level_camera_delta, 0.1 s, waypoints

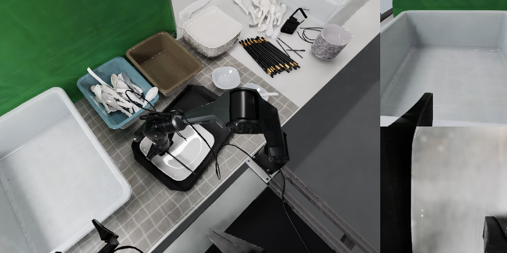R -101 748 242, 1 100 1, 61 -1 79, 19. L -283 581 -51, -68 18 71, 73 2 69, 98. Camera 774, 0 91 41, 100 0 0

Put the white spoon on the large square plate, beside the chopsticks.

R500461500500501502501 L500500500500499501502
